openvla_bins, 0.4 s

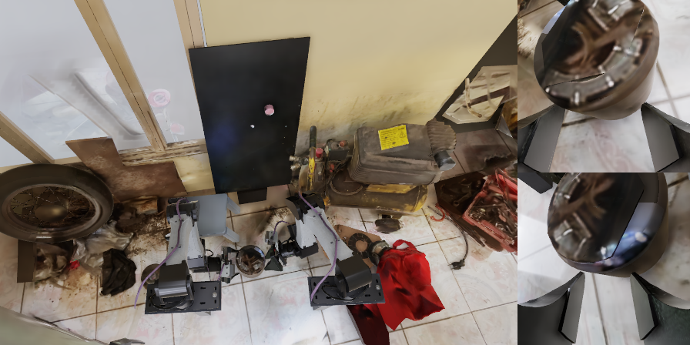R 34 377 1325, -89 33 30, 4 -60 80, 53. L -90 378 1331, 93 6 37, 0 99 -15, 86. Camera 1413, 1 -46 -89

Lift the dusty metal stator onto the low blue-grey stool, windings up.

122 122 130 133 115 139 255 125 129 127 124 128 123 255
